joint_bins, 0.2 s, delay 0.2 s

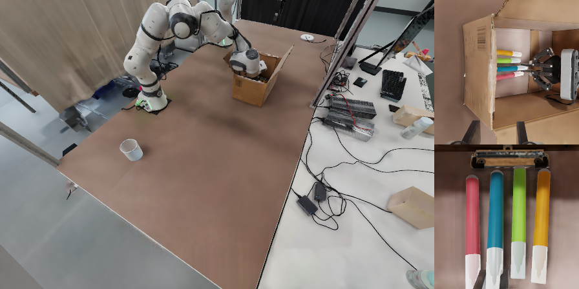R joints 24 40 15 -103 32 154 -86, 534 -52 48, -1 47 -88, 100 4 0, 15. L joints 11 -2 -31 -112 -33 118 -7, 525 222 385, 1 -53 -85, 2 -85 53, 34. Camera 846 -1152 849, -29 50 -82, 87 49 -1

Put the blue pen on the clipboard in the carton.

128 128 128 129 128 128 128 0 128 128 128 128 128 128 128 100
